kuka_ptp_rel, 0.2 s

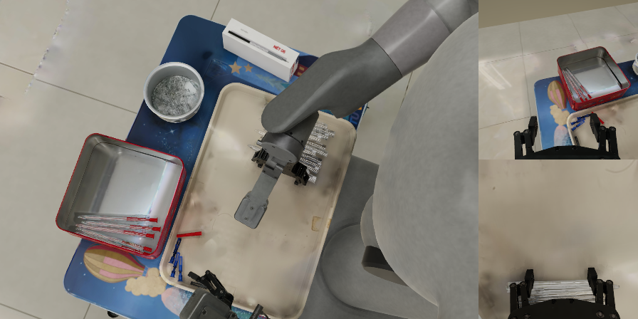R joints 7 22 -61 -86 -40 56 53, 209 -78 11, 0 0 -100, 100 -9 0, 69. L joints 58 21 1 -128 -11 12 3, 266 212 233, 82 -14 -55, -18 -98 -2, 70. Camera 182 208 1107, 9 -25 -96, -94 -35 0

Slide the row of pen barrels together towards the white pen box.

R: PTP_REL {A1 -0.99, A2 -0.71, A3 1.57, A4 -0.16, A5 -2.92, A6 -0.48, A7 1.95}
R: GRIP(70.4)
